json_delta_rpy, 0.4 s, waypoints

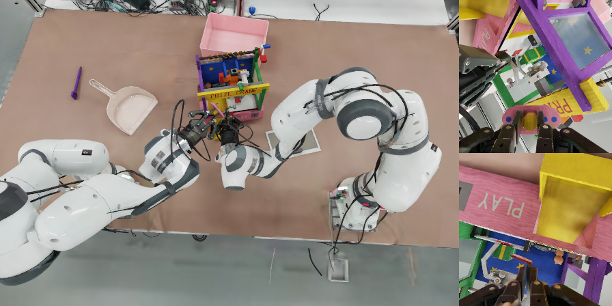R 294 41 131, 97 13 -23, -20 94 -29, 7. L 243 90 237, 80 -57 -18, 58 66 49, 18. Camera -207 10 1090, 32 1 -95, 5 -100 1

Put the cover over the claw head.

{"right": {"position": {"x": 31.1, "y": 8.3, "z": -9.1}, "rotation": {"roll": -2.8, "pitch": -0.4, "yaw": 0.0}, "grip": 0.00}, "left": {"position": {"x": -2.5, "y": -2.8, "z": -0.6}, "rotation": {"roll": -0.5, "pitch": -0.2, "yaw": -0.4}, "grip": 0.00}}
